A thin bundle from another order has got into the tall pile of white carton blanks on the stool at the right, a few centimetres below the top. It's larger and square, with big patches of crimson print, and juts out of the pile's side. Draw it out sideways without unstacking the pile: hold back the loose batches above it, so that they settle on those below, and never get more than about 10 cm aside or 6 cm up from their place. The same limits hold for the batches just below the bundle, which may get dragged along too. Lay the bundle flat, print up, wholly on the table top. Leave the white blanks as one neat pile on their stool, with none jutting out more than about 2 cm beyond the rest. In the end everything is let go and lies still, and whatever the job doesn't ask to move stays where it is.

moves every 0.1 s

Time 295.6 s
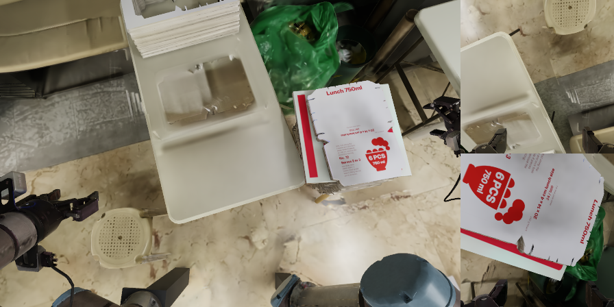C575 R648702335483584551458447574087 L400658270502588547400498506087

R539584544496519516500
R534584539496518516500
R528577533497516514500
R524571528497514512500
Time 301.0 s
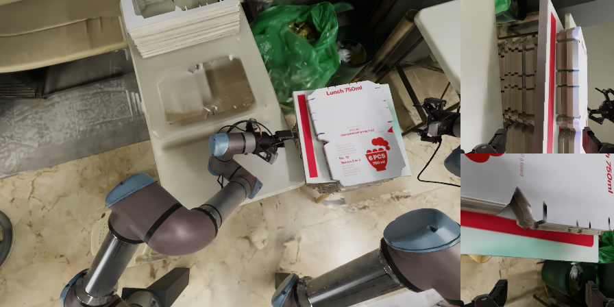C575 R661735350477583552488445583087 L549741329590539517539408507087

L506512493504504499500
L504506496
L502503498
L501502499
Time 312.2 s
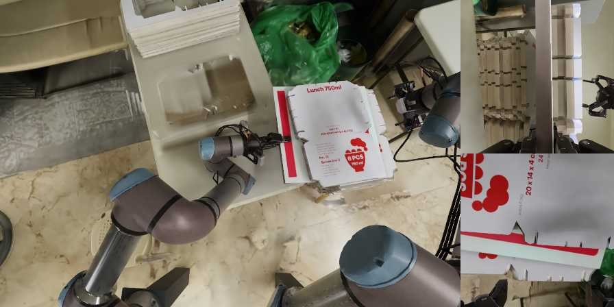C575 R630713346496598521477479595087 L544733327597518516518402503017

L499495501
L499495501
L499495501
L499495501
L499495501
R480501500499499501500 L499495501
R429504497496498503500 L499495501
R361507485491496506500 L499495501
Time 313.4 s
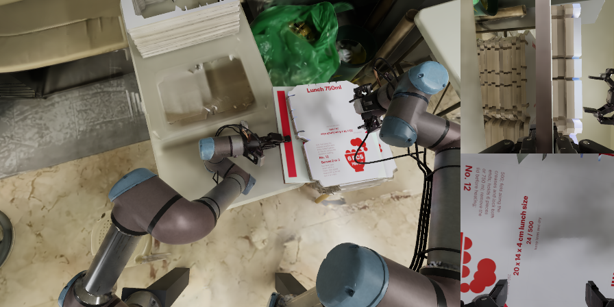C575 R594714342491599513474485595087 L544733328597518516518402503017

R357511453489495504500 L499495501
R388509460491496503500 L499495501
R375510446489496503500 L499495501
R409508457492497502500 L499495501
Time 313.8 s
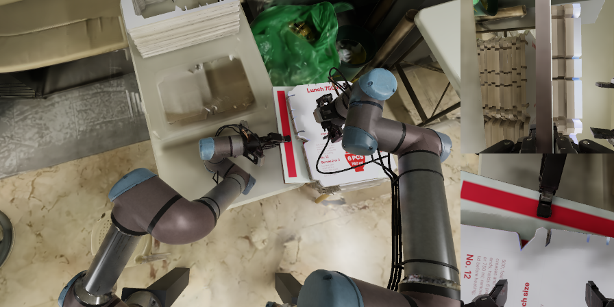C575 R564716333488599505471491595087 L544733328597518516518402503017

R420508458493497501500 L499495501
R447506470495498500500 L499495501
R467504480497499500500 L499495501
R482503488 L499495501
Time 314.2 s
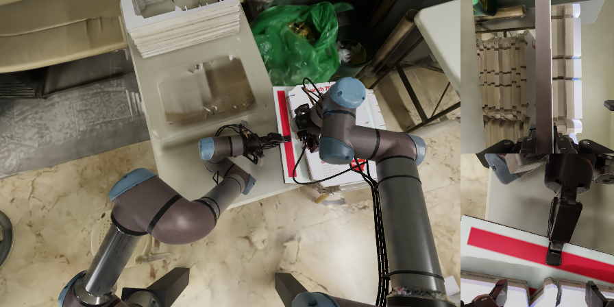C575 R549717325487599501470495595087 L544732328597518516518402503017

R491502493 L499496501
R496502496 L499497501
R498502498 L499497501
R499502499 L499497501
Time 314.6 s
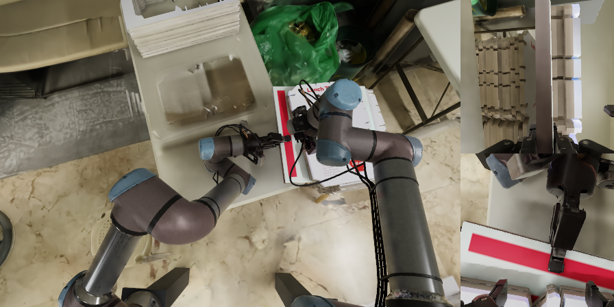C575 R548717324487599500470496595087 L544732328597518516518402502017

L499497501
L499498501
L499498501
L499498501
R499506501 L499498501
R497512501 L499498501
R496517501 L499498501
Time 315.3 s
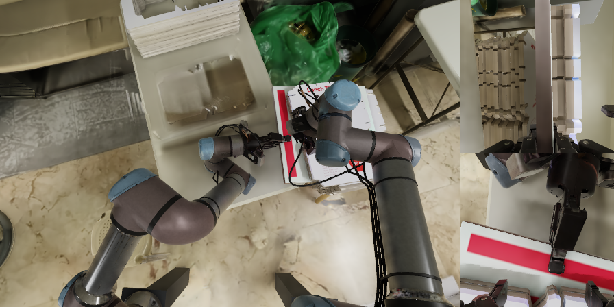C575 R547719324487599500470496595087 L544732328597518516518402502017

R494521501 L499498501
R495518501 L499498501
R495519500 L499498501
R495520500 L499498501
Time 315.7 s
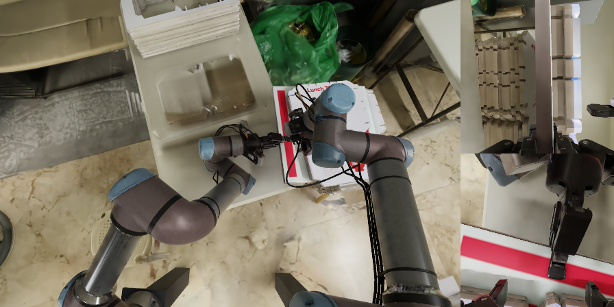C575 R546723324487599500470496595087 L544732328597518516518402502017

R495523500 L499498501
R495522500 L499498501
R497523500 L499498501
R498523500 L499498501
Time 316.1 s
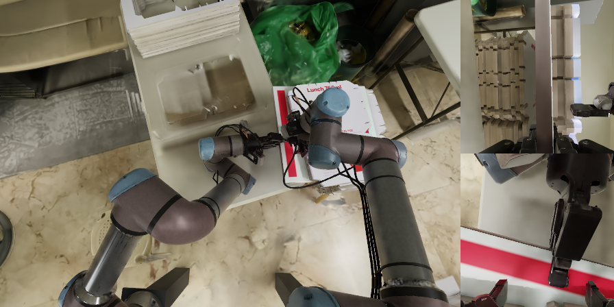C575 R545728324487599500470496595087 L543732328597518516518402502017

R501519500 L499498501
R503516500 L499498501
R505511501 L499498501
R506508501 L499498501
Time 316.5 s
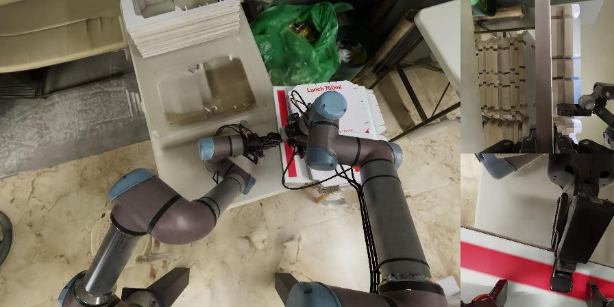C575 R545732324487599500469496595087 L543732328597518516518402502017

R507506501 L499498501
R507504501 L499498501
R507504501 L499498501
R506503501 L499498501
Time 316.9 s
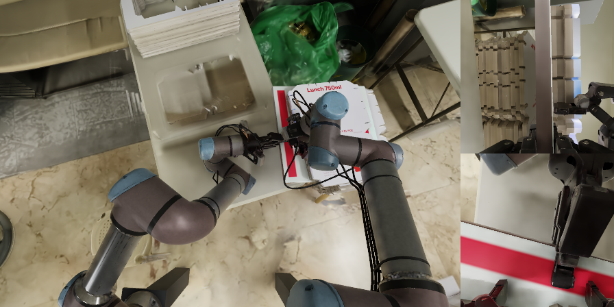C575 R547733324487599500469496595087 L543732328597518516518402502017

R507503501 L499498501
R507502501 L499498501
R508502501 L499498501
R508501501 L499498501
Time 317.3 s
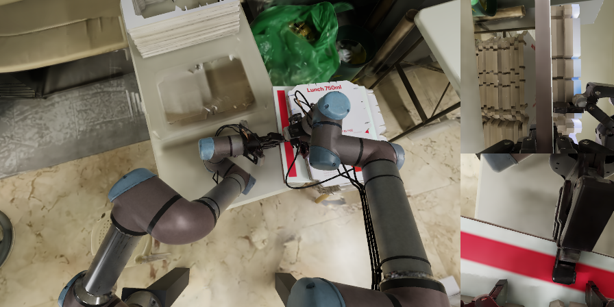C575 R548733324487599500469496595087 L543732328597518516518402502017

R510501501 L499498501
R512502501 L499498501
R514502501 L499498501
R517503501 L499498501
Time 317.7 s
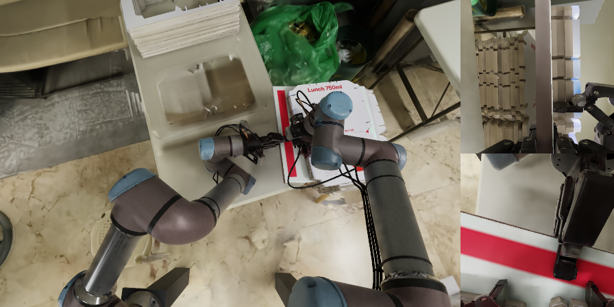C575 R549733325487599500469496595087 L543732328597518516518402502017

R521503502 L499498501
R523504502 L499498501
R525504502 L499498501
R527504502 L499498501
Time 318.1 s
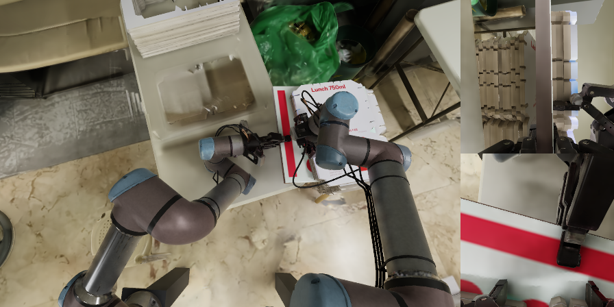C575 R553734325487599500469496595087 L544732328597518516518402502017

R528504502 L499497501
R528504502 L498497501
R528505503 L498497501
R529505503 L498497501
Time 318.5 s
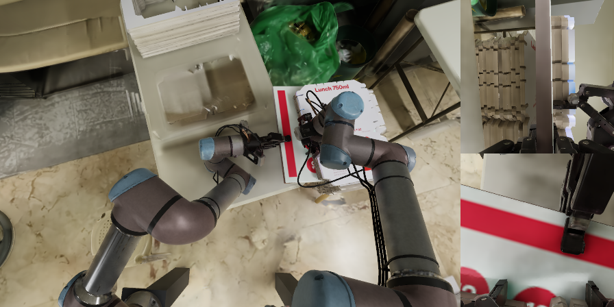C575 R557735325487599500469496595087 L544732328597518516518402502017

R534506503 L498497501
R537506503 L498497501
R535505503 L498497501
R541506504 L498497501
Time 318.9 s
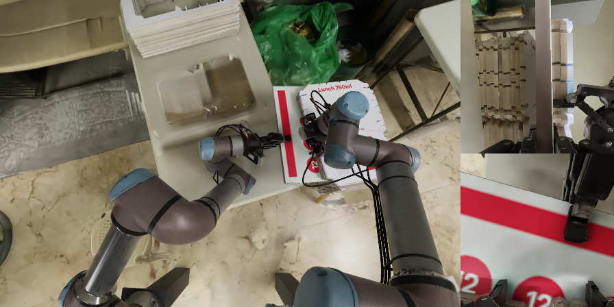C575 R561735326486599500469495595087 L544732328597518516518402502017

R543506504 L498497501
R536505503 L498497501
R538505503 L498497501
R539505503 L498497501
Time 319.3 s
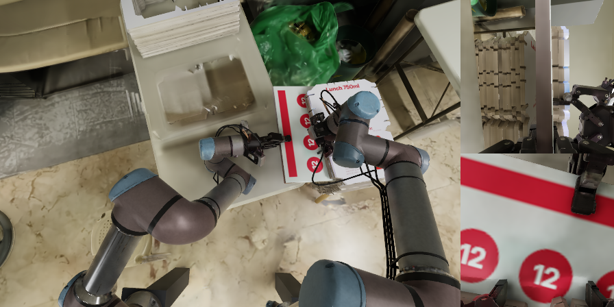C575 R568736326487599500469496595087 L544732328597518516518402502017

R533505503 L498497501
R530505503 L497497501
R529505503 L497497501
R529505502 L497497501
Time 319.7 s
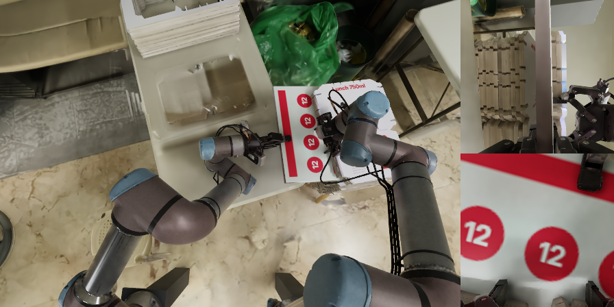C575 R575737327487599500469496595087 L544732328597518516517402502017

R529504502 L497497501
R529504502 L497497501
R528504502 L497497501
R528504502 L497498501
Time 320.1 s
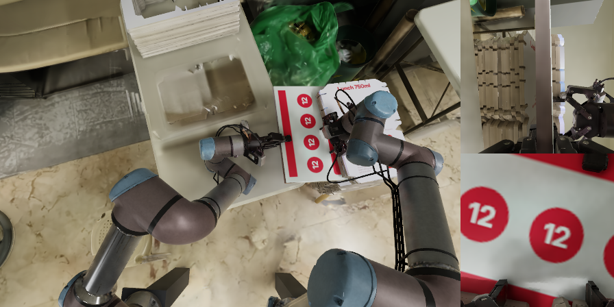C575 R579738327487599500469496595088 L544732328597518516517402502017

R529504502 L497498501
R534505502 L497498501
R535505502 L497498501
R530504501 L497499501
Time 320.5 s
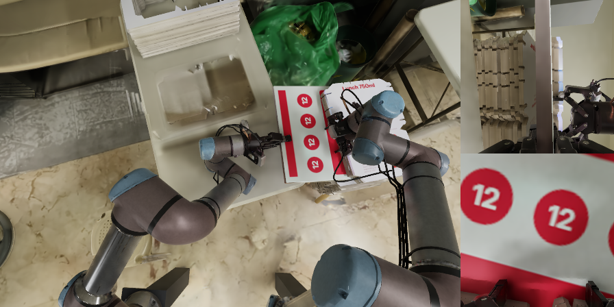C575 R585739328487599500469495595088 L544732328597517516517402502017

R525503501 L497499501
R524503501 L497499501
R525503501 L497499501
R525503501 L497499501
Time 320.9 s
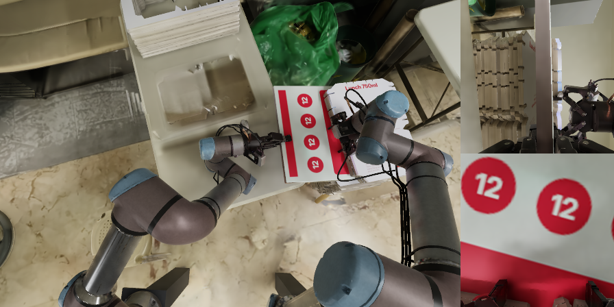C575 R588739328487599500469495595088 L544732328597517516517402502017

R514500500 L497500501
R506497499 L496500501
R502484498 L496500501
R501471498 L496501501
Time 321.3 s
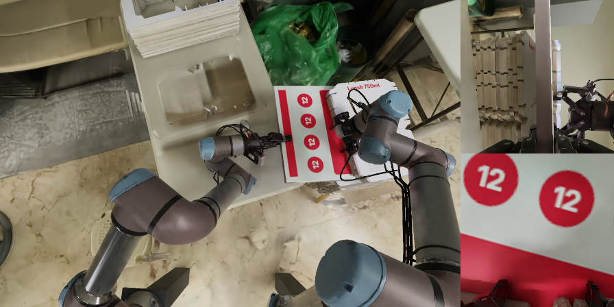C575 R590739328487599500469496595087 L544731328597517516517401502017

R503455499 L497501501
R504444500 L497501501
R504454500 L498501501
R503467500 L498501501
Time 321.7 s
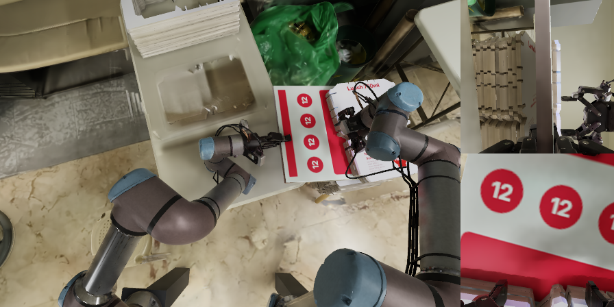C575 R590728328487599500470496595087 L544731328597517516517401502017

R503481500 L498501501
R502490500 L498501501
R500500500 L498501501
R500500500 L498502501
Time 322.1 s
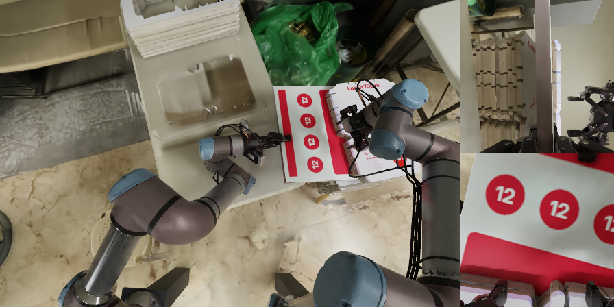C575 R590725328487599500470496595087 L544731328597517516517401502017

L498502501
L498502501
L498502501
L498502501
L498502501
L498502501
L498502501
L498502501
L498502501
L498502501
R520502506500502499500 L498502501
R572508516502508497500 L498502501
R640516524504515494500 L498502501
R631516522504514495500 L498502501
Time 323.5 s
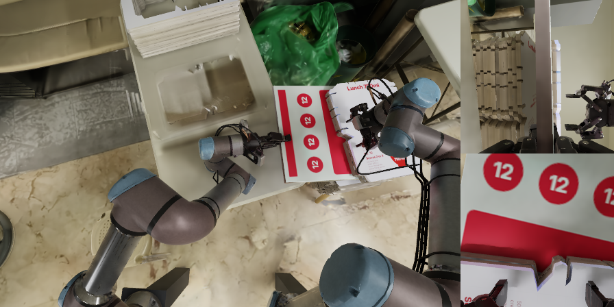C575 R604727331489599502475495597087 L544731328597517516517401502017

R605513515503511496500 L499502501
R636518508504515494500 L499502501
R605515503503511495500 L499502501
R638520496504515494500 L499502501
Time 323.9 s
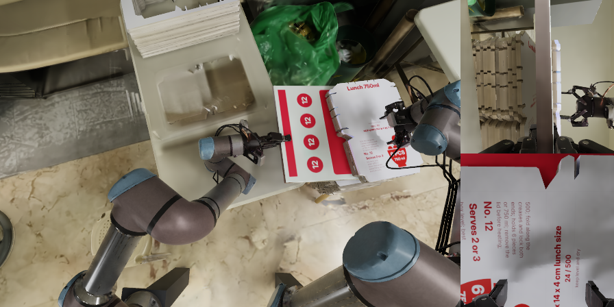C575 R634730334494600506485493599087 L544731328597517516517401502017

R607516495503511495500 L499502501
R601515491502511496500 L499502501
R570511492501507497500 L499502501
R546508494501505498500 L499502501
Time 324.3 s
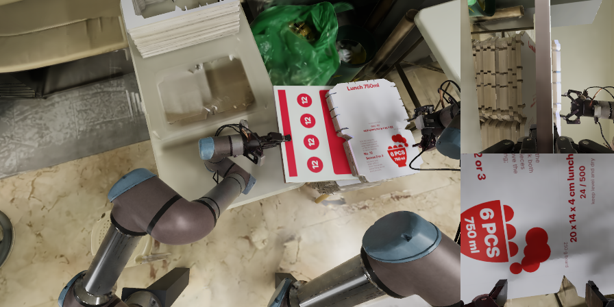C575 R657734332499600509494491599087 L544731328597517516517401502017

R526505497 L499502501
R513503499 L499502501
R507502500 L499502501
R504502500 L499502501
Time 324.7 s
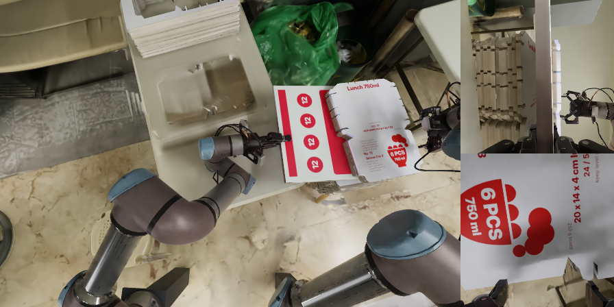C575 R662734331499600509496491599087 L544731328597517516517401502017

R502501500 L499502501
L499502501
L499502501
L499502501
L499502501
R499505502500499500500 L499502501
R498509503500498500500 L499502501
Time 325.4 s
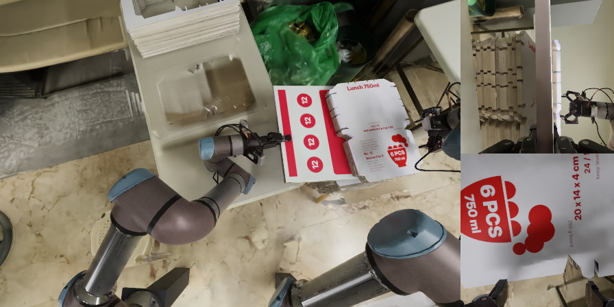C575 R663735331500600509496491599087 L544731328597517516517401502017

R498513504500497500500 L499502501
R498511504 L499502501
R497512503 L499502501
R497513502 L499502501
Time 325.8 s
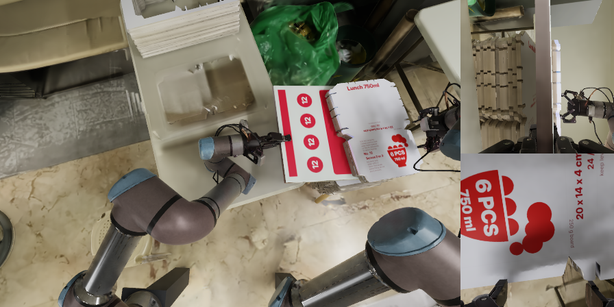C575 R663737332500600509494491599087 L544731328597517516517401502017

R497513501 L499502501
R498513501 L499502501
R498512500 L499502501
R498511500 L499502501
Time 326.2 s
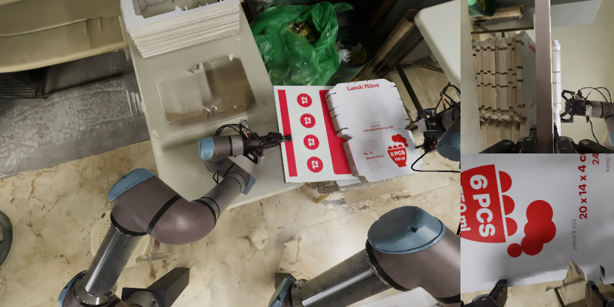C575 R663740332500600509494491599087 L544731328597517516517401502017

R498511500 L499502500
R499511500 L499502500
R499510500 L499502500
R499509500 L499502501
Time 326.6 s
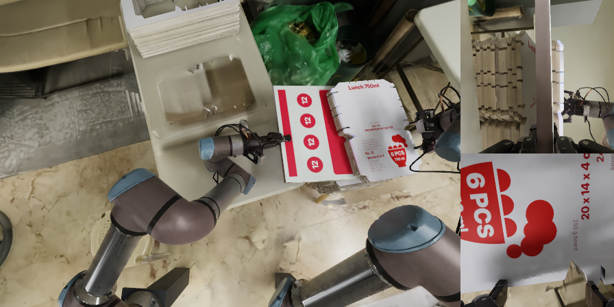C575 R663742333500600509493491599087 L544731328597517516517401502017

R499508500 L499502501
R499507500 L499502501
R499507500 L499502501
R499507500 L499502501
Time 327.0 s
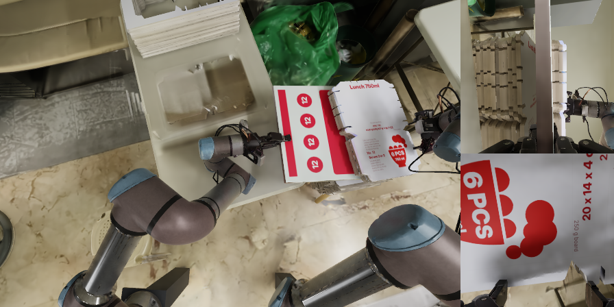C575 R663743333500600509493491599087 L544731328597517516517401502017

R499506499 L499502501
R499506499 L499502501
R499506499 L499502501
R499506499 L499502501
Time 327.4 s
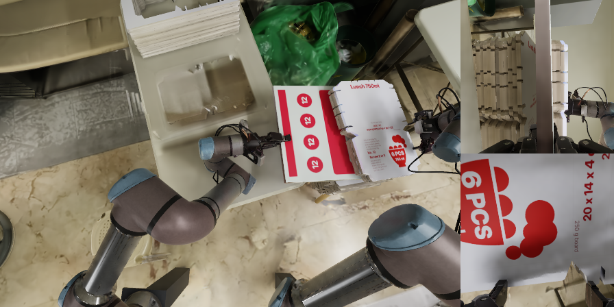C575 R663744333500600509493491599087 L544731328597517516517401502017

R500506499 L499502501
R500506499 L499502501
R500507499 L499502501
R500507499 L499502501
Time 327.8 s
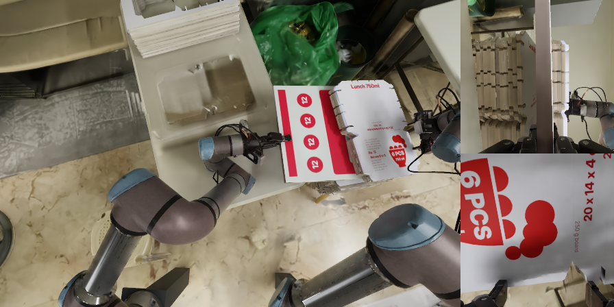C575 R663745333500600509493491599088 L544731328597517516517401502017

R500508499 L499502501
R500508499 L499502501
R500508499 L499502501
R499507499 L499502501
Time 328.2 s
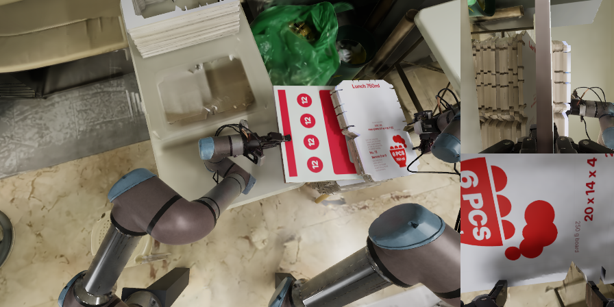C575 R664745333500600510493490599088 L544731328597517516517401502017

R499506499 L499502501
R499505499 L499502501
R498505498 L499502501
R498505498 L499502501
R498505498 L499502501
R498505498 L499502501
R498504498 L499502501
R498504498 L486501505500499499490
R498504498 L454499516500497499490
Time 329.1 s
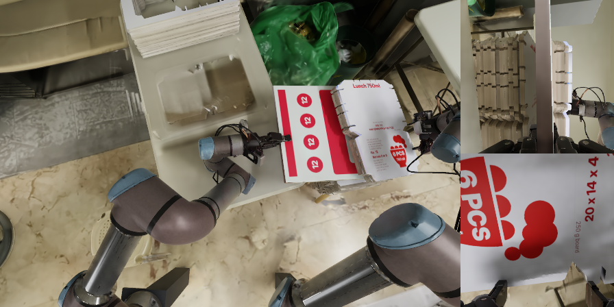C575 R664746333500600510493490599088 L543731328597517516517401502017

R498504498 L406496529500494498490
R498504498 L357494536500491498490
R498504498 L374494530500492498490
R498504498 L345492525500490497490
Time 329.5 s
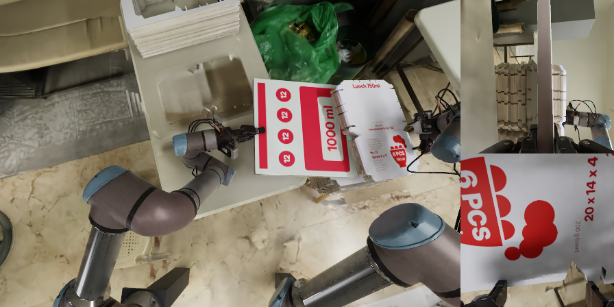C575 R664746333500600510493490599088 L516729336596515522515401502017

R498504498 L384494515500493498490
R498504498 L361492508500491497490
R498504498 L395494503500494498490
R498504498 L379492496500492498490
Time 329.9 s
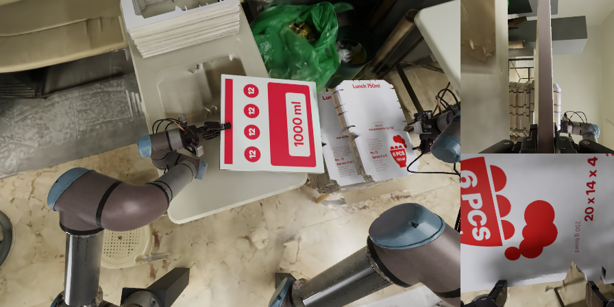C575 R664746333500600510493490599088 L486727339595513529512401503018

R498504498 L380491490500492498490
R497504498 L394492488501493498490
R497504498 L423494489501495499490
R497504498 L452496492500497499490
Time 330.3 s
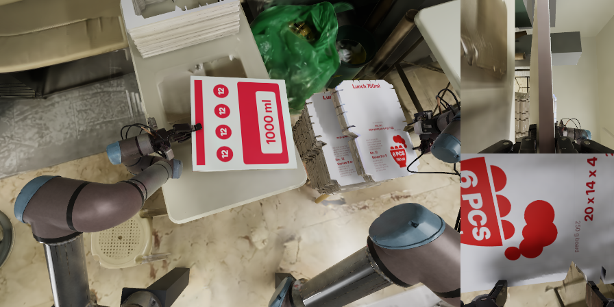C575 R664746333500600510493490599088 L461726337593511535511401503020

R497504498 L475498495
R497504498 L488500497
R497504498 L495500498
R497504498 L498501499
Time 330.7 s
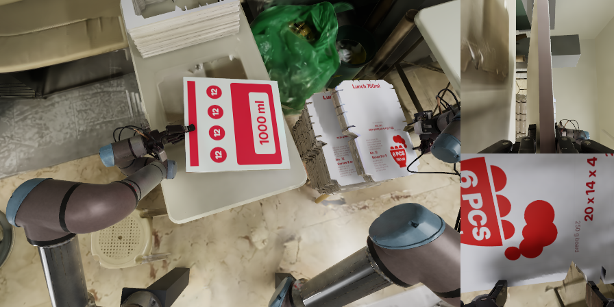C575 R664746333500600510493490599088 L456725336593511536510401503020

R497504498
R497504498
R497504498
R497504498
R496501498 L498500500
R495497498 L495500499
R493494498 L490500499
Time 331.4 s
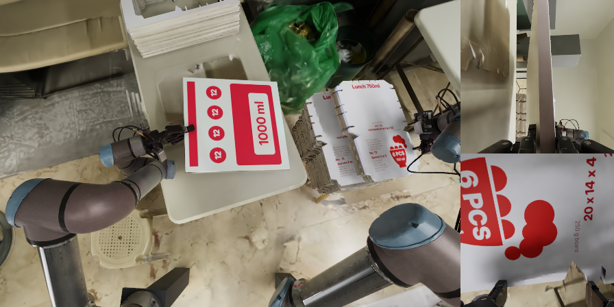C575 R664745333500600510493490599088 L456725336593511535510401504020

R492492498 L485501499
R491491498 L481501498
R490491498 L479502498
R490490498 L479504498501500501490
